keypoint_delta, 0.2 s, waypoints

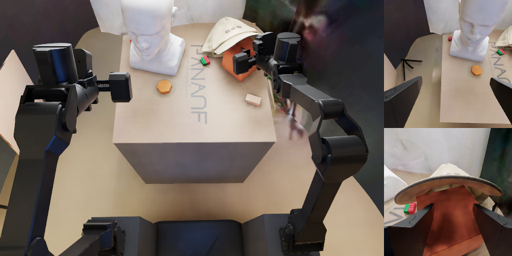R 186 661 586, -34 39 86, 93 0 37, 50. L -228 511 360, -1 64 77, 100 0 1, 86. Camera 785, -1 91 41, 100 1 0

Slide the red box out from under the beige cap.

R493503513515502505489503494 L500500500500499500500499500
